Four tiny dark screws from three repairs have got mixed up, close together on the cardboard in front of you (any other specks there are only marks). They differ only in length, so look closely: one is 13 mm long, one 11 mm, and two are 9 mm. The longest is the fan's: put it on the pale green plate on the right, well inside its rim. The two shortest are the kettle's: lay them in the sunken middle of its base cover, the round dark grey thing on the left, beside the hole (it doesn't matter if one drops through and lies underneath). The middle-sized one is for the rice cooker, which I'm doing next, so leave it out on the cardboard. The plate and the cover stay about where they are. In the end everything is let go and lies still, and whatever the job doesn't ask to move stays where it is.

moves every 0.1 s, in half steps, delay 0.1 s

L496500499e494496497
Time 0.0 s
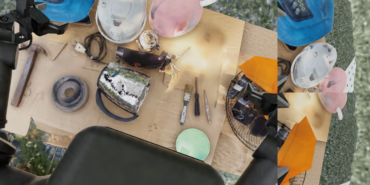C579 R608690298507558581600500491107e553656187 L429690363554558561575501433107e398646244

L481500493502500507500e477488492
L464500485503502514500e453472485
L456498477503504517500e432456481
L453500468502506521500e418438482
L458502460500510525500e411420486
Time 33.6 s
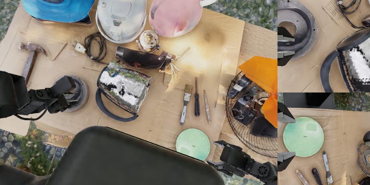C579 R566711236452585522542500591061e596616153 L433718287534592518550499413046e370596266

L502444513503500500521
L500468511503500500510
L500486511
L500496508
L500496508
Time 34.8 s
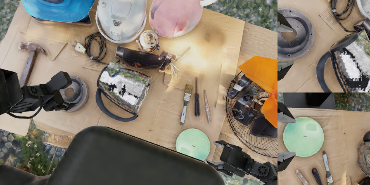C579 R566711236452585522542500591061e596616153 L433713289534592519550500413061e368591264

hold
hold
hold
hold
hold
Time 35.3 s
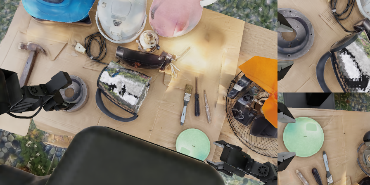C579 R566711236452585522542500591061e596616153 L433713289534592519550500413061e368591264

hold
hold
hold
hold
hold
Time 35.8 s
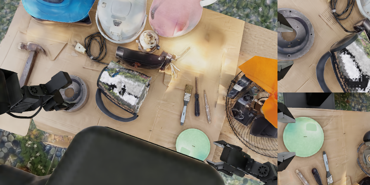C579 R566711236452585522542500591061e596616153 L433713289534592519550500413061e368591264

done
